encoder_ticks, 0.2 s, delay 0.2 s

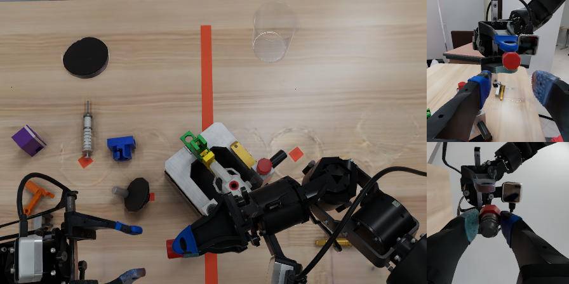R joints 32 34 -61 77 -43 -21 74, 185 34 239, -36 93 4, 1 -4 100, 21. L joints -19 -59 70 80 -11 -35 -75, 184 79 235, 8 -97 22, -100 -8 0, 39. Camera 129 -4 816, 30 -1 -95, -4 -100 0
2416,2436,1350,2919,1563,1813,2887,21,1826,1382,2839,2956,1928,1653,1195,39

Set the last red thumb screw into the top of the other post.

2418,2441,1350,2921,1564,1813,2881,0,1826,1380,2839,2951,1926,1649,1188,39
